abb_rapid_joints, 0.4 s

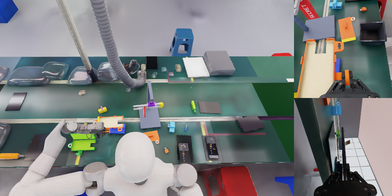R joints -80 18 -3 -105 -63 11 -69, 98 -327 40, 98 -18 2, -2 1 100, 7. L joints -41 99 41 -120 -52 9 -64, 301 224 223, 15 -69 -70, -99 -6 -15, 8. Camera -97 -16 1244, 55 -3 -84, -4 -100 2
T_ROB_R: MoveAbsJ [-80.4,18.2,-2.9,-104.9,-62.5,10.5,-69.2], vmax, fine, tool0;
T_ROB_R: g_MoveTo 7.3;
T_ROB_L: MoveAbsJ [-41.3,99.4,40.8,-119.5,-52.1,9.5,-64.4], vmax, fine, tool0;
T_ROB_L: g_MoveTo 7.9;

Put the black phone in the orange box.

T_ROB_R: MoveAbsJ [-77.9,28.5,-1.6,-102.2,-76.1,5.5,-74.3], vmax, fine, tool0;
T_ROB_R: g_MoveTo 0.0;
T_ROB_L: g_MoveTo 0.0;
